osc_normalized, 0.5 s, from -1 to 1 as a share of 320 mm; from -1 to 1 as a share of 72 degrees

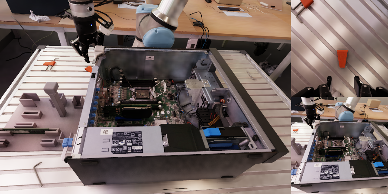R 169 -245 89, 1 0 -100, -70 71 0, 44. Camera 767 -94 484, -68 10 -73, 7 99 7

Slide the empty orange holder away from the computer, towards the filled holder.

[-0.067, -0.074, -0.147, 0.000, 0.000, 0.000, 0.00]
